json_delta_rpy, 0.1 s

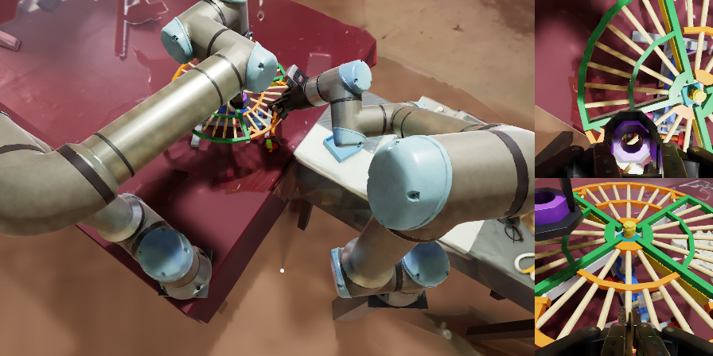R 465 56 198, 32 64 -70, 91 -40 5, 8. L 421 148 288, 2 1 -100, 100 4 2, 38. Camera -198 44 975, 47 3 -88, 3 -100 -1

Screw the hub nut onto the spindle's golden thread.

{"right": {"grip": 0.00}, "left": {"position": {"x": 15.8, "y": 5.7, "z": -2.7}, "rotation": {"roll": -0.3, "pitch": -0.3, "yaw": 6.3}, "grip": 0.00}}
